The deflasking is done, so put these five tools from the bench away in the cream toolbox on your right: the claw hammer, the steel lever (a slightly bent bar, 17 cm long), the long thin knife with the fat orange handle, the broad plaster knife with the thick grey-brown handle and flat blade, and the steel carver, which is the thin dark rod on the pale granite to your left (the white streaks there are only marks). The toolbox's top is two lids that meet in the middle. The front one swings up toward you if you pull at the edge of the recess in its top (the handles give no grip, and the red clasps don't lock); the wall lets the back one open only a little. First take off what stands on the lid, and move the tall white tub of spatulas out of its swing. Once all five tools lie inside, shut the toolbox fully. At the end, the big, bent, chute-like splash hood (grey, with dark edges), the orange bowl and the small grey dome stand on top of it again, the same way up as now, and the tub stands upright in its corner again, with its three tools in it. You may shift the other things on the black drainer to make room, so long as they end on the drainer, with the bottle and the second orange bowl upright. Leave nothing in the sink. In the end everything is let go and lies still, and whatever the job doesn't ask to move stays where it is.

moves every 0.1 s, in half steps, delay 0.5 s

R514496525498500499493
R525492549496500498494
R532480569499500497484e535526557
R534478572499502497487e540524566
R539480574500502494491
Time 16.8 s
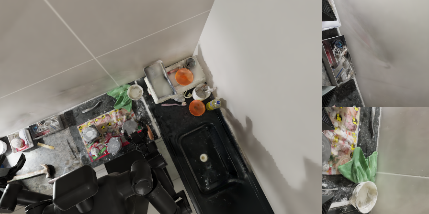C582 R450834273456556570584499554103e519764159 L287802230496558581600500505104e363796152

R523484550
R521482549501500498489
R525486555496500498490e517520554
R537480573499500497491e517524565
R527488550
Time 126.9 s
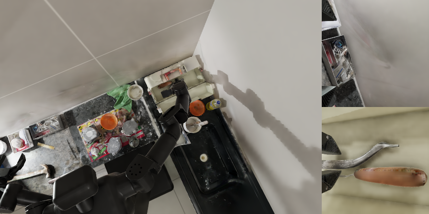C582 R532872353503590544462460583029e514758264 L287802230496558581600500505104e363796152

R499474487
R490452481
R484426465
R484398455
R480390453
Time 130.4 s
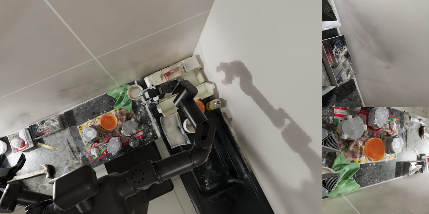C582 R468798306430570486467485593039e546725243 L287802230496558581600500505104e363796152

R444474473483494521500
R450478475485494520500
R451480476486494518506
R455482478487494516506
R460482482488494514505
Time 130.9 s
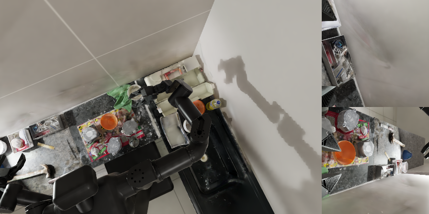C582 R454791300419552474465491593039e543727248 L287802230496558581600500505104e363796152

R467486485491496511500e491522507
R480494490495498507500e496520500
R484496487493498506500
R484496487493498506500
R482492491495498507500
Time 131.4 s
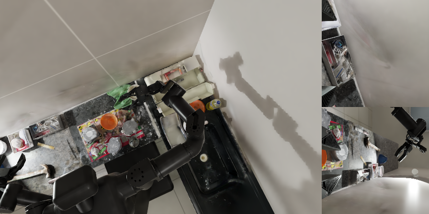C582 R441784295413534465462497592044e540730253 L287802230496558581600500505104e363796152

R483494493496498505500
R486494492496498505500
R486494492498498506500
R486494492498498506500
R490496494
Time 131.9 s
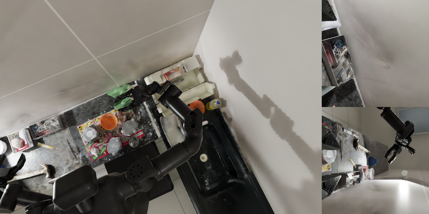C582 R436781292411526462460499592045e538733254 L287802230496558581600500505104e363796152

R495498496
hold
hold
hold
Le500500500
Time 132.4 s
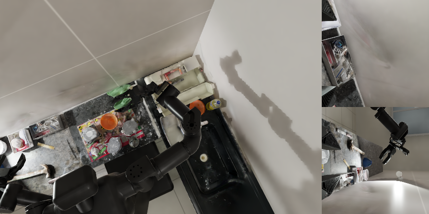C582 R433780291411522460459500591045e537735255 L287802230496558581600500505104e363796152

L499500502e499500497
L498498506502500501500e499498493
L497498507503502503500e498498488
L496500509505502504500e499498487
L495500511505500504500e498496484
L495498511506500502500e495496481
L497496514507502503500e494494478
L494494515509502506500e495494474
